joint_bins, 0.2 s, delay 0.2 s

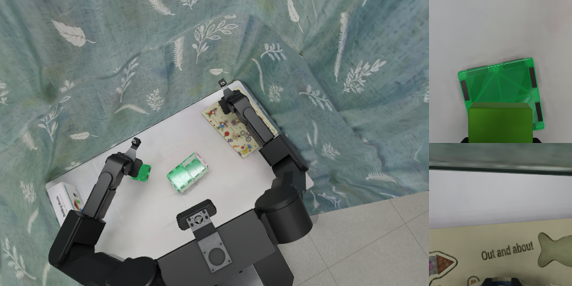R joints -22 28 16 -81 -30 -3 62, 527 -318 74, 56 4 -83, 10 -99 3, 9. L joints 41 -37 -57 99 53 -1 -80, 424 146 117, 16 -18 -97, -77 -63 -1, 29. Camera 35 -16 1291, 26 -13 -96, -45 -89 0

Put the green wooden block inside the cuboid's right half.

125 126 134 122 126 132 142 7 139 134 111 133 131 134 125 57
